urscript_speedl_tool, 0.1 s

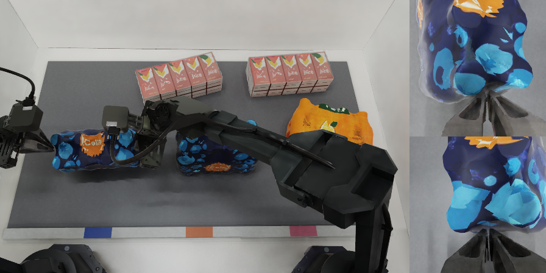R -145 696 292, -48 88 -1, 0 1 100, 0. L -361 690 286, 50 86 -2, -2 -2 -100, 0. Camera 852, 1 91 42, 100 -1 0

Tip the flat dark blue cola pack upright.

speedl(in_tool([-0.038, 0.075, 0.004, -0.03, -0.02, 0.04]), a=5) # right
rq_move(255) # right
speedl(in_tool([-0.045, -0.047, -0.007, 0.10, -0.03, -0.09]), a=5) # left
rq_move(255) # left
